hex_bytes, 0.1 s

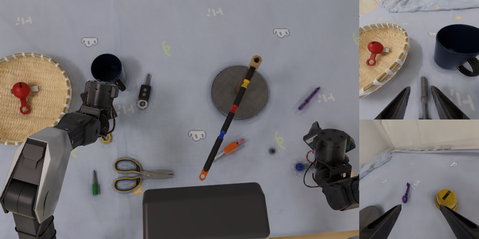R 390 904 176, 31 70 65, 71 29 -65, 71. L -247 932 253, -30 85 43, 92 13 38, 37. Camera 1002, 0 97 23, 100 0 0

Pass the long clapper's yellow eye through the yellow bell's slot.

81186F8317838297C33E77ED7F37FA7FB7F87FD9E2
